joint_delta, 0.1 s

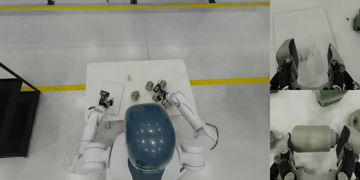R joints -61 -48 50 -89 -44 -18 47, 496 -171 67, 44 47 -76, 73 -69 0, 86. L joints 99 -62 -84 -108 63 -9 -31, 463 238 104, 80 -32 -51, -37 -93 -1, 60. Camera -5 60 1298, 41 -3 -91, -3 -100 2

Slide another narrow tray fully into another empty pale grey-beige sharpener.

R495495497515490498489465 L521511470524490490531499
